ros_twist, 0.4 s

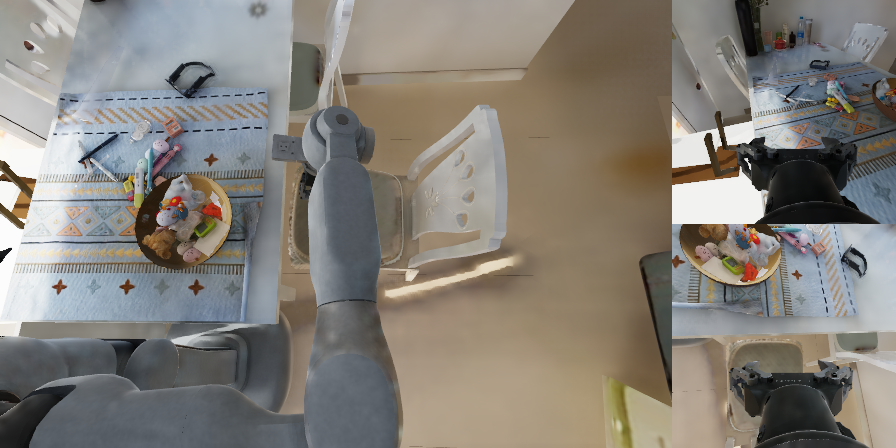R 464 -449 164, 27 30 -92, 96 -8 25, 102. L 300 340 133, 78 -22 -59, -28 -96 -1, 102. Camera 151 -565 860, 25 5 -97, 1 -100 -5

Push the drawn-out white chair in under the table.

right_twist: {linear: {x: -0.016, y: -0.132, z: 0.012}, angular: {x: 0.13, y: -0.09, z: -0.44}}
right_gripper: {position: 0.102}
left_twist: {linear: {x: 0.000, y: 0.000, z: 0.000}, angular: {x: 0.00, y: 0.00, z: 0.00}}
left_gripper: {position: 0.102}
